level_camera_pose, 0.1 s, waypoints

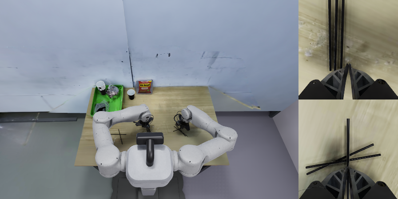R 284 1280 570, -7 100 -4, -41 0 91, 3. L -24 1283 582, 0 100 0, -91 0 -41, 6. Camera 1309, 1 83 56, 100 -1 0
R571820393493600496459500591003 L494821396500600500409500459006

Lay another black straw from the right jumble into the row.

R555817391496600495429500571000 L480818392500600500423500436030
